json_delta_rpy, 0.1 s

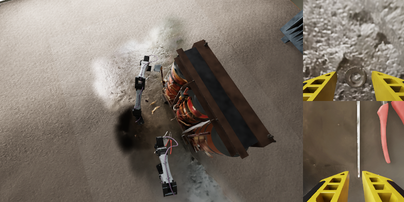R 70 -56 102, 3 11 -99, 53 -85 -8, 19. L 316 785 17, 19 27 -94, 82 -57 0, 51. Camera 12 18 1395, 13 26 -96, 91 -42 1

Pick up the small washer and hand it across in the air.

{"right": {"position": {"x": -0.2, "y": -0.1, "z": 0.9}}, "left": {"grip": 0.55}}
